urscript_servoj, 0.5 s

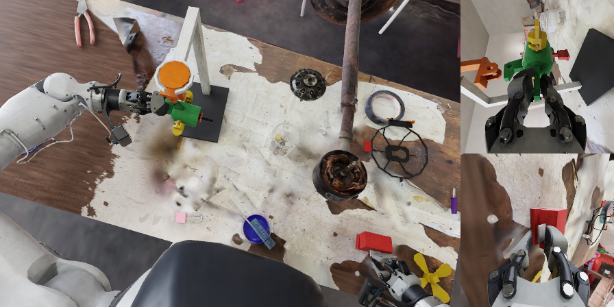R joints -88 54 23 -128 -67 24 -35, 229 -418 46, 54 40 -74, 80 3 59, 20. L joints 150 27 -129 -77 82 28 69, 463 256 191, 19 -97 -18, 0 19 -98, 9. Camera 203 4 833, 27 7 -96, 26 -97 0
servoj([-1.5368, 0.9423, 0.3970, -2.2258, -1.1711, 0.4268, -0.6185]) # right
rq_move(214) # right
servoj([2.6163, 0.4687, -2.2522, -1.3428, 1.4249, 0.4966, 1.2034]) # left
rq_move(237) # left

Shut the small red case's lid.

servoj([-1.4995, 0.8091, 0.2371, -2.2188, -1.3101, 0.6719, -0.5498]) # right
rq_move(213) # right
rq_move(255) # left
